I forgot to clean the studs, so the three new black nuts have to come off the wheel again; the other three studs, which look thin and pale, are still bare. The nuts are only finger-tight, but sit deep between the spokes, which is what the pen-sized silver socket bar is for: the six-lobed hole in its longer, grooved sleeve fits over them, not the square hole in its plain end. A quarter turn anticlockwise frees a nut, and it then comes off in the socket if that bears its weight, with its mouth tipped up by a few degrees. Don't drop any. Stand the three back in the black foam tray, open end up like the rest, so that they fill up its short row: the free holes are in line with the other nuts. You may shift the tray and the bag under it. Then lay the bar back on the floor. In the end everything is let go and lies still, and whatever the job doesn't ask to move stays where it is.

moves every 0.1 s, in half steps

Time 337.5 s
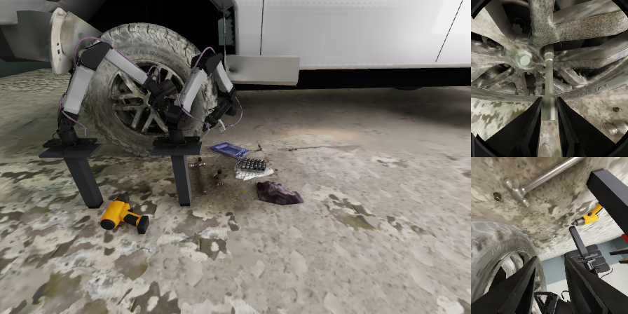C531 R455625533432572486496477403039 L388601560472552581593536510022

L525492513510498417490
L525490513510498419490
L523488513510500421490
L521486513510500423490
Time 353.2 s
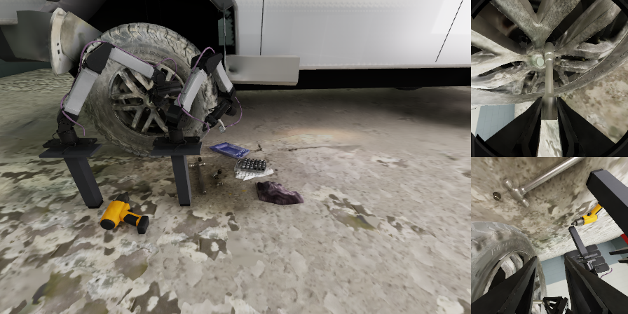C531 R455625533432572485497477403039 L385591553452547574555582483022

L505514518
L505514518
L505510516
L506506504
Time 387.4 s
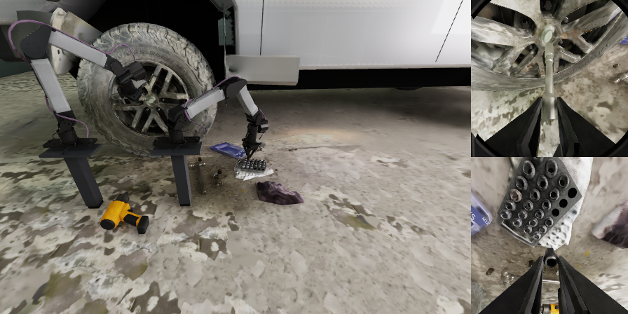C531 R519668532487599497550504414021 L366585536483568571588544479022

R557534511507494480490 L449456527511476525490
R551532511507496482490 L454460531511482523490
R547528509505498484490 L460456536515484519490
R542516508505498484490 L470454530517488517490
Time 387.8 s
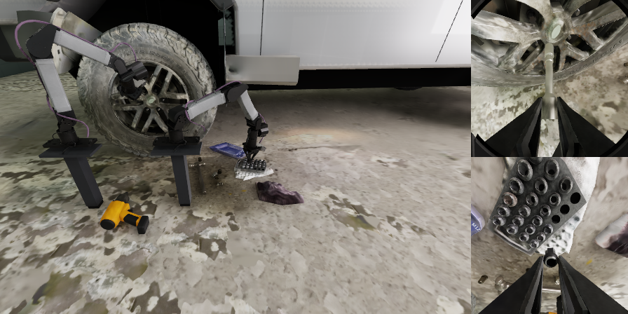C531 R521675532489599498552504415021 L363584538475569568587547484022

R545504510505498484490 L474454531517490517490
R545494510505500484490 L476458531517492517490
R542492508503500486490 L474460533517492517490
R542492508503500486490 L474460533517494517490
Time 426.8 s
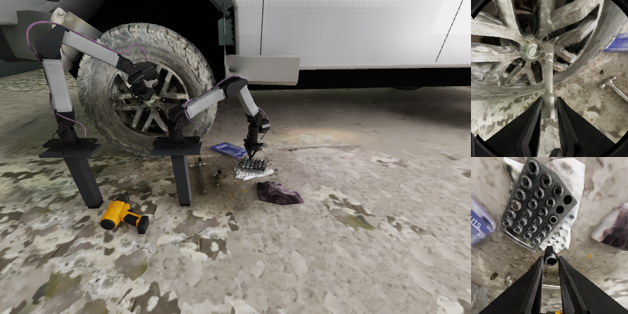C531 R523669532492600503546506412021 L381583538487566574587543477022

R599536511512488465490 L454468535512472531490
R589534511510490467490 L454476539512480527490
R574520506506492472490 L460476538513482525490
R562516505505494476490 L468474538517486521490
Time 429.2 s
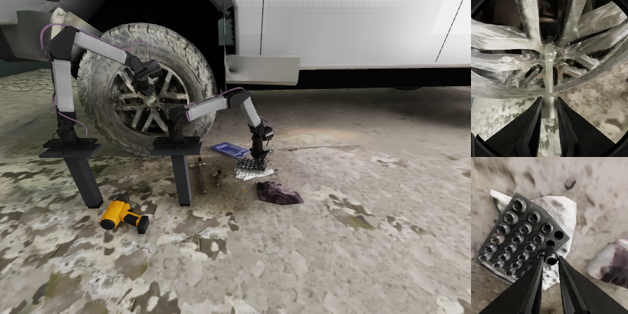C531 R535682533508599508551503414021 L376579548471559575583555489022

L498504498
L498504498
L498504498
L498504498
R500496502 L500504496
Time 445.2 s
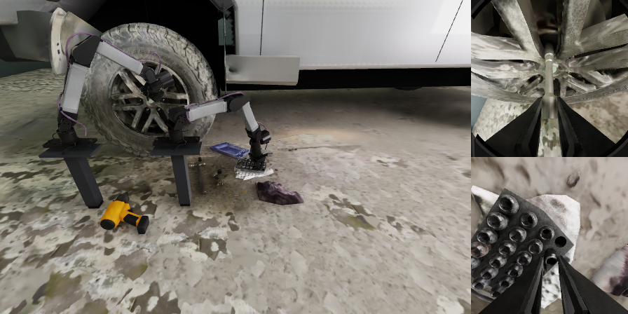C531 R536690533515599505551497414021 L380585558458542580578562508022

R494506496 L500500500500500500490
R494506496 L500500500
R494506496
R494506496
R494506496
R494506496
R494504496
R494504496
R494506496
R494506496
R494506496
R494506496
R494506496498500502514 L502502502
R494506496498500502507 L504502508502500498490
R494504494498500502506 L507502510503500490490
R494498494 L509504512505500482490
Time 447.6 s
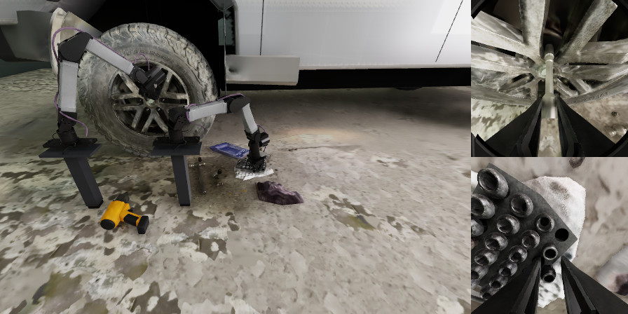C531 R532692531512599503551497414028 L380586559474548584594532511022

R537424526507500490500 L523490509510500417490
R544418530507502488500 L523488511509500415490
R539414526507502490500 L523486511509498413490
R535414522507500490500 L523484511509498415490
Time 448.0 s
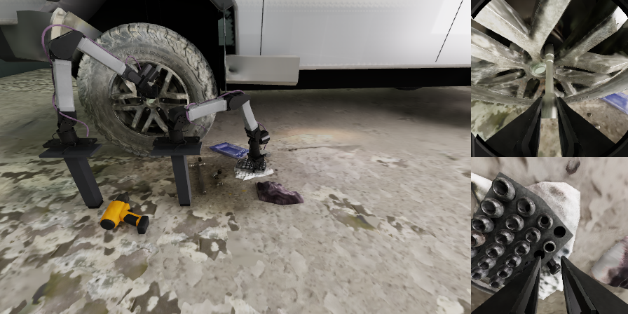C531 R533688531512599503551497414028 L380586559488551585599505511022

R525416517506500492511 L523482511509500415490
R521418513504500494511 L523482513511500415490
R521398517504502496507 L521480513510500421490
R521378521504502496500 L519478515510500427490
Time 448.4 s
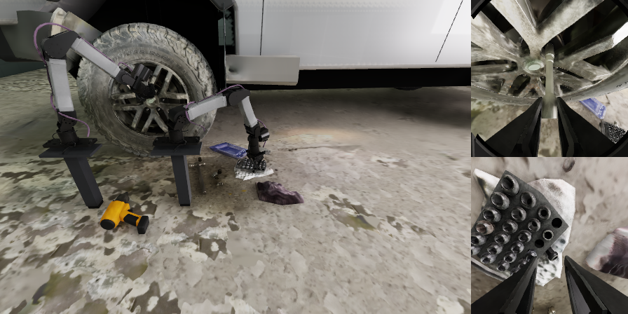C531 R530682529509600501551496414039 L381587558501549587597478511022

R521364523506504494500 L519476515508500431490
R501368526504510498500 L519474515508500433490
R477382521500514504500 L517472515510500433490
R457400516497518510500 L517470515510500431490
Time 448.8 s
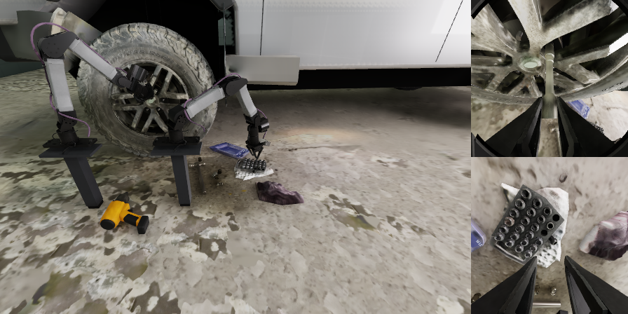C531 R528668531507600500548497412039 L381587558510546588592461510022

R438412509493520516500 L517468515510500429490
R432418506491524519500 L515466515510500429490
R432418506491526521500 L513464515510500431490
R430416506493526520500 L513462515510500429490
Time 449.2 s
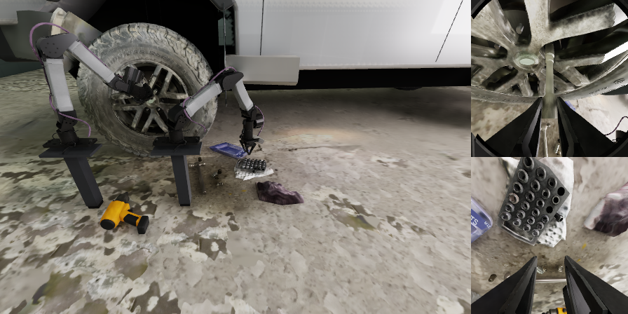C531 R516661531496600493541495409039 L382587558518541589582444509022

R428414506493526520500 L511460513510500429490
R426416504493526520500 L509460514511500435490
R426416506491528521500 L507460512513500439490
R422418506491528521500 L505462510513500443490
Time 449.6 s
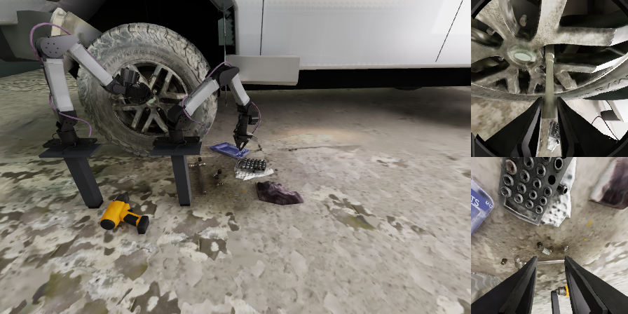C531 R503654531483598488532494405039 L382586558527535590566425509022

R422418504491528523500 L505464510513500445490
R418418502491526523500 L503466510513500449490
R420418504491528523500 L501470510513500451490
R424420504491526521500 L500472508514500455490
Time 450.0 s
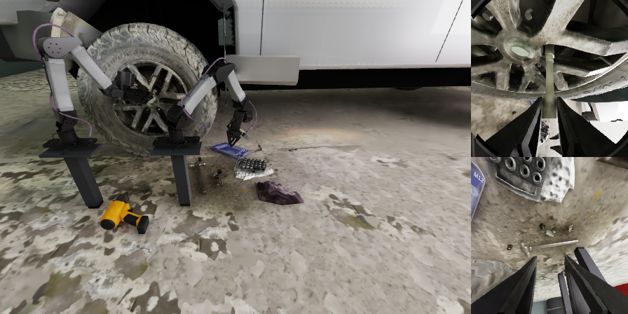C531 R490648531470594485522491403039 L383586558532528590550414508022

R444430505493520516500 L498472508512500463490
R452436503495518514500 L498478508511500473490
R458440502497518512500 L496482508509500479490
R460440502497516510500 L494486508507498486490
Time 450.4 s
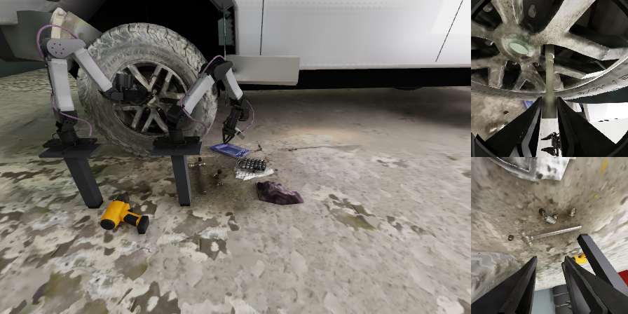C531 R483644531462591483516489402039 L383586558534524591543410508022

R466442506498514508500 L494488506505500488490
R474446507498512506500 L492490506505498490490
R478448505498510506500 L492492504505500490490
R480450505498508506500 L492494504505498490490
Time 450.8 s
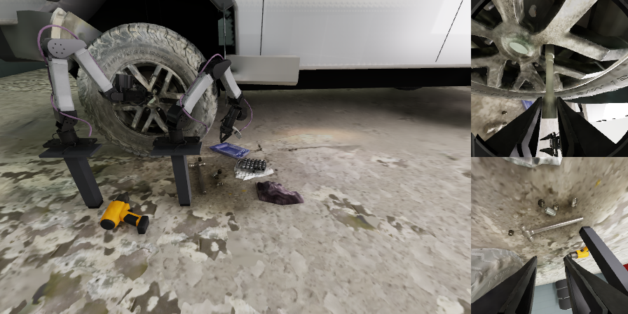C531 R478641531457589483512487402039 L383586558535523591541409507022

R482450505500508506500 L492496504504498492490
R482450505500508504500 L492496506504498492490
R482450505500508504500 L490498507504498494490
R488454505 L490498507504498494490
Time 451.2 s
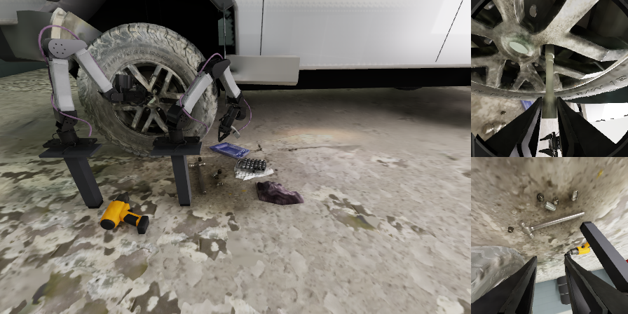C531 R476640531454587483510486401039 L383586558535522591540409507022

R492458504 L490498505502498494490
R496460504 L490498505502498494490
R498460504 L490498505502498494490
R500460504 L492498504502498494490
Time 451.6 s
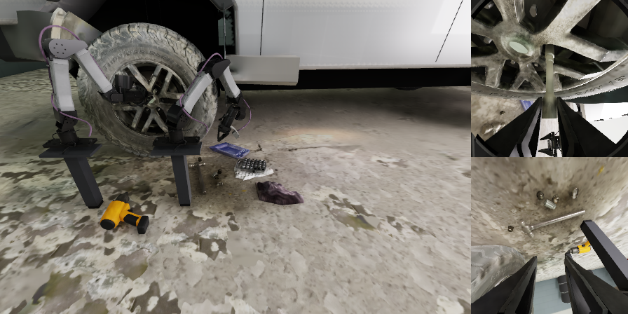C531 R475639532453587483509486401039 L383586558536521591539408506022

R500460504 L492498504
R500466504 L494498504
R500478502 L494498504
R498492498 L494498504
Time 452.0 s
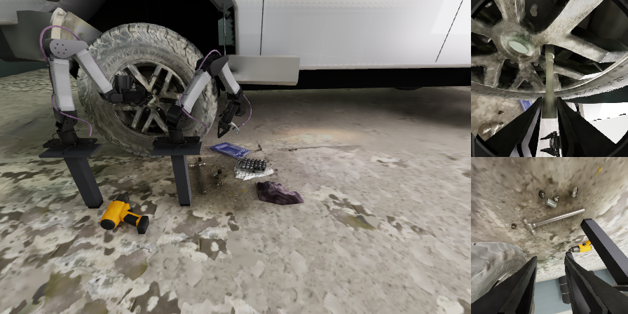C531 R475634532454587485508487401039 L383586558536521591538408506022

R498502496 L494498504
L494498504
L494498502
L494498502
L496498502
L496498502
L496498502
L496498502
L496498502
L496498502
L496498502
L498492504506498500490
L502488504512496499490
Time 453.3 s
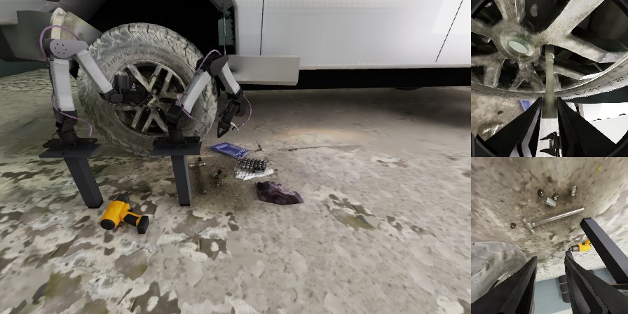C531 R475634532453587485508487401039 L383586558536520591537407506022

L504492504516496499490
L504494502518496501490
L504498496516498503490
L504500492512498503490
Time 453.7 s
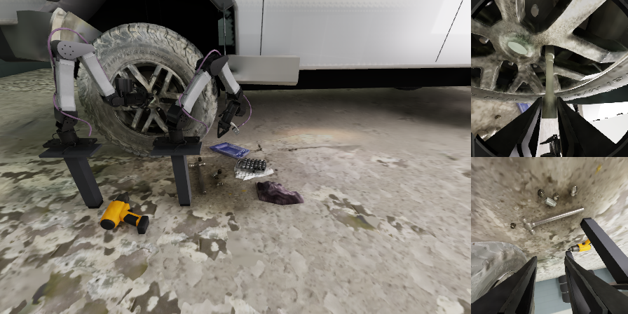C531 R475634532454587485508487401039 L383587559536516592536407502022

L503498488510498503490
L505498486508498504490
L505498484506498506490
L505496482506500506490
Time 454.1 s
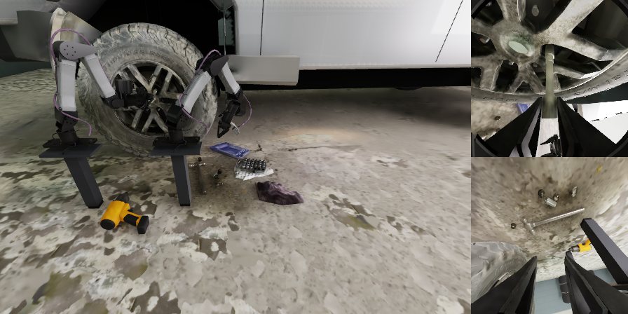C531 R475634532454587485508487401039 L383588558535514593536407500022

L505498482508500506490
L505498480508500504490
L507498480508500504490
L507498480506500504490
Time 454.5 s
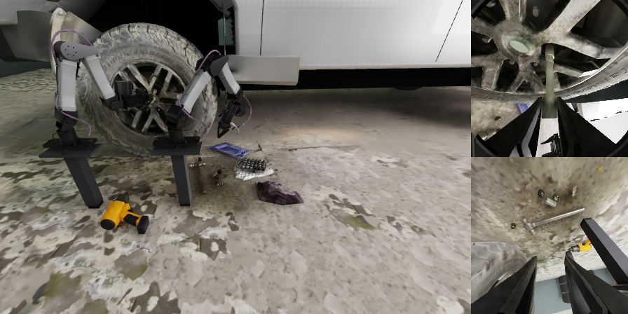C531 R475635532454587485508487401039 L383588556535513593536407499022

L509500479504500506490
L509502479504502506490
L509502483504502506490
L507500486504502506490
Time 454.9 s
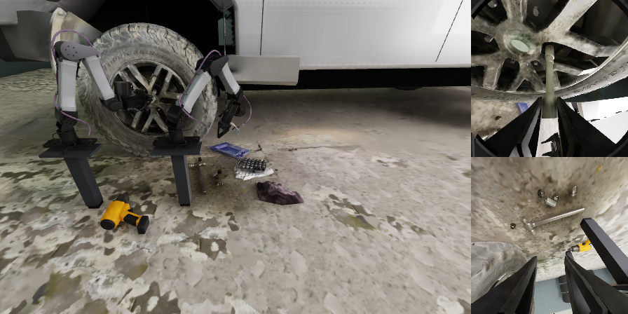C531 R475635532453587485508487401039 L383588555534512593537407498022

L507500490502502506490
L509500489502502504490
L509500489
L509500489
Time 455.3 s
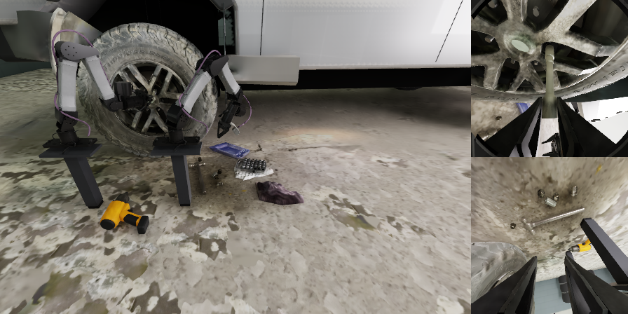C531 R475635532453587485508487401039 L383589554534512593537407498022

L508500492
L508498494
L508498498
L508498498
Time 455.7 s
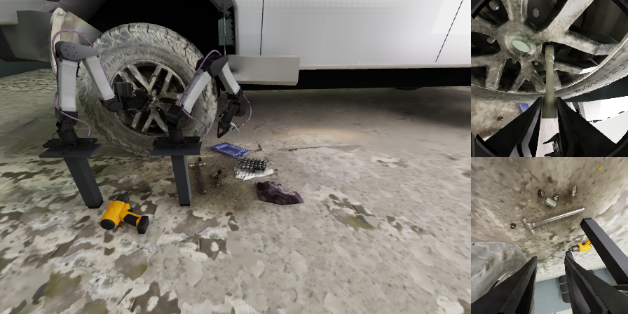C531 R475635532453587485508487401039 L383589554533512594539408498022

L508498498
L506496496
L506494492504504500490
L505494488
L505494486
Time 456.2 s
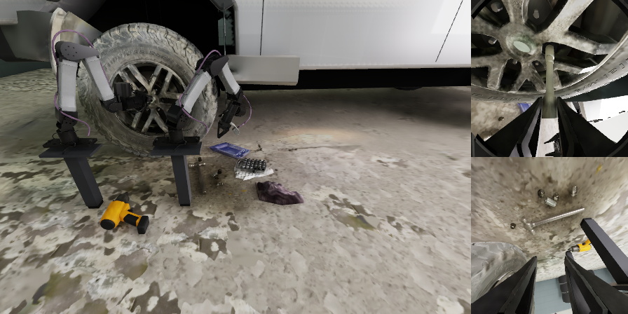C531 R475635532453587485508487401039 L382589553532512594540408498022

L505494484506502500490
L507492482506504502490
L505494476509500514490
L500498472511498523490
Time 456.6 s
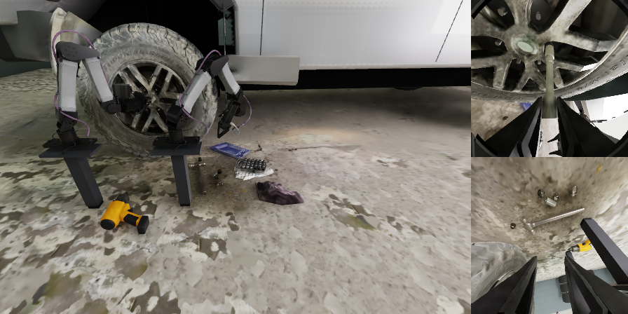C531 R475635532453587485508487401039 L381590550530512595544410498022

L500502466512496535490
L508504460512498543490
L527504452510510545490
L537502450508518544490
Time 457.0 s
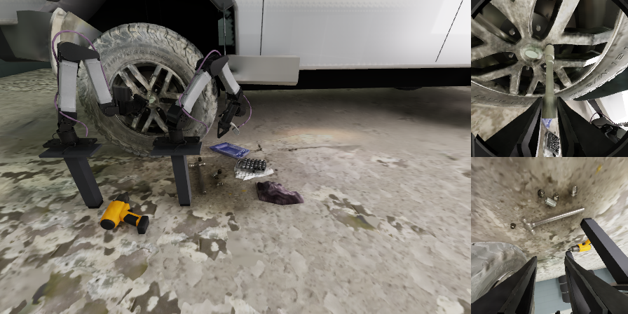C531 R475635532453587485508487401039 L379592545522513597560420497022

L540504456508534536490
L540504460506548528490
L538502464503560522490
L544496468503568516490
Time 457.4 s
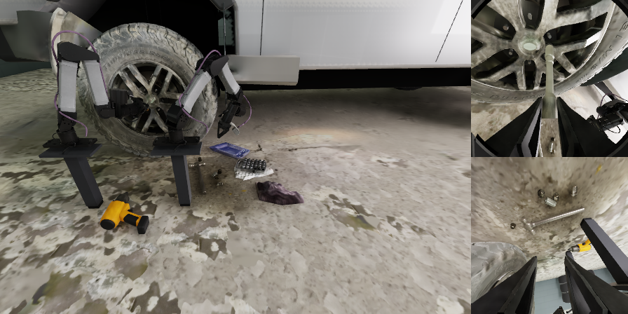C531 R475635532453587485508487401039 L379597539532518593575435487022

L542492470505568512490
L542492468507568510490
L538496468507568510490
L534496468508566508490
